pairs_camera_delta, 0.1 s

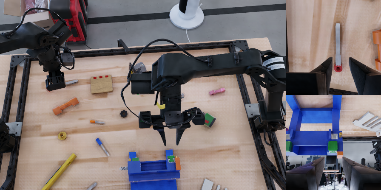R 81 133 730, 5 95 32, 100 -6 1, 30. L -318 -69 958, -2 43 90, 27 87 -41, 27. Camera 904, -1 -44 -90

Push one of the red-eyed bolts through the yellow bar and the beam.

R: rotation rx=-0.1 ry=-0.1 rz=+0.1 grip=+1 | L: position x=-4 y=+9 z=+22 rotation rx=-0.5 ry=-0.6 rz=-1.5 grip=-1
